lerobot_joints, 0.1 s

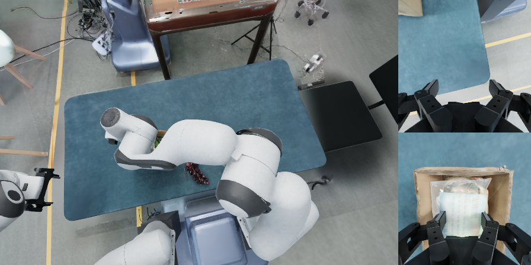R joints 24 29 27 -102 -17 128 -61, 439 233 149, 0 0 -100, 96 -27 0, 58. L joints 15 -27 28 -143 16 116 91, 279 541 287, -4 1 -100, -97 23 4, 85. Camera 160 0 1022, 30 -6 -95, -20 -98 0
{"right_j1.pos": 23.8, "right_j2.pos": 29.4, "right_j3.pos": 27.1, "right_j4.pos": -102.3, "right_j5.pos": -16.5, "right_j6.pos": 127.9, "right_j7.pos": -61.3, "right_grip.pos": 68, "left_j1.pos": 14.9, "left_j2.pos": -27.4, "left_j3.pos": 28.0, "left_j4.pos": -142.8, "left_j5.pos": 16.0, "left_j6.pos": 115.7, "left_j7.pos": 91.2, "left_grip.pos": 100}

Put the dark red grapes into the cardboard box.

{"right_j1.pos": 24.1, "right_j2.pos": 29.8, "right_j3.pos": 27.0, "right_j4.pos": -101.6, "right_j5.pos": -16.6, "right_j6.pos": 127.3, "right_j7.pos": -61.4, "right_grip.pos": 68, "left_j1.pos": 14.9, "left_j2.pos": -27.4, "left_j3.pos": 28.0, "left_j4.pos": -142.8, "left_j5.pos": 16.0, "left_j6.pos": 115.7, "left_j7.pos": 91.2, "left_grip.pos": 100}
